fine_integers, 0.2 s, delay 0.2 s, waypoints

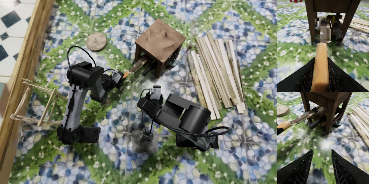R 260 -91 218, 76 -3 -65, -3 -100 1, 49. L 381 118 160, 66 -56 -49, -64 -77 2, 32. Camera 81 -17 1005, 22 3 -97, 4 -100 -2
26050,-9094,21755,28309,-341,13054,4940,38103,11782,15958,22998,-8226,13348,3191

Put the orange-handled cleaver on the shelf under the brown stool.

26046,-9106,21730,28311,-351,12986,5004,42628,8258,12994,23021,-7681,13312,0
